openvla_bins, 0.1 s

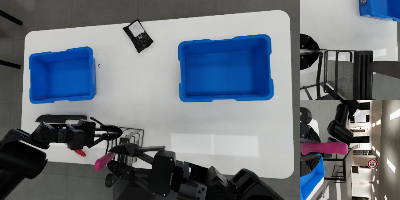R -85 135 389, -96 -19 21, 19 -98 1, 25. L -120 122 618, 81 11 58, -11 99 -3, 2. Camera 702, -18 -4 -98

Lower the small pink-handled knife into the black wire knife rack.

129 128 129 128 128 128 0 128 128 128 128 128 128 0
